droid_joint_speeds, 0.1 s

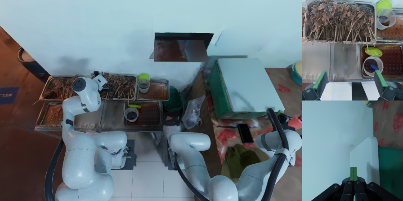R joints -2 -61 -73 -138 44 164 -19, 162 -835 321, 88 -45 -13, -16 -3 -99, 1. L joints 6 -62 6 -161 0 125 10, 344 315 272, 44 -1 -90, 2 -100 2, 91. Camera -172 -19 1125, 46 0 -89, 0 -100 0

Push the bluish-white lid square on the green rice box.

[0.03, 0.92, 0.05, 0.56, -0.34, -0.48, 0.56, 1.00, 0.00, 0.00, 0.00, 0.00, 0.00, 0.00, 0.00, 0.00]
